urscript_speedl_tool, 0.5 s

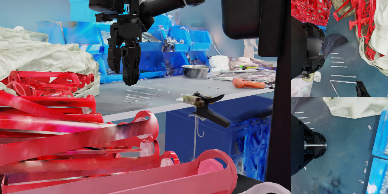R -64 205 1280, 0 100 -1, 65 1 76, 5. L -70 120 989, 0 100 0, 64 0 76, 59. Camera 239, 0 21 98, 100 -1 0

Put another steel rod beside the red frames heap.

speedl(in_tool([0.000, -0.001, 0.000, 0.00, 0.00, 0.00]), a=5) # right
rq_move(255) # right
speedl(in_tool([0.000, 0.004, 0.001, 0.00, 0.00, 0.00]), a=5) # left
rq_move(70) # left
